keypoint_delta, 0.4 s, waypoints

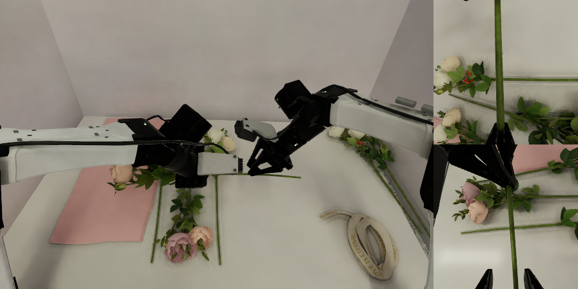R 96 505 484, -69 72 -10, 0 13 99, 30. L -21 526 483, 39 80 45, -2 49 -87, 5. Camera 691, 1 66 75, 100 -1 0

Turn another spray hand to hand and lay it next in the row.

R552461483499508522513505530 L526498519490510485480522479
